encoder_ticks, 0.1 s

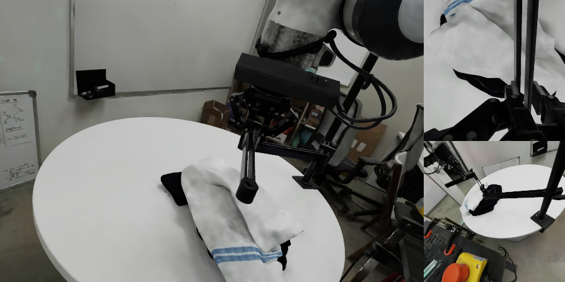R joints -1 16 8 -134 -25 150 97, 519 48 241, 5 -16 -99, 93 36 -1, 19. Camera 383 453 408, 44 -80 -41, -78 -56 27
2033,2230,2139,520,1761,3756,3155,19

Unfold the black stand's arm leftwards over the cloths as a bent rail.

2047,2214,2158,493,1762,3772,3145,0
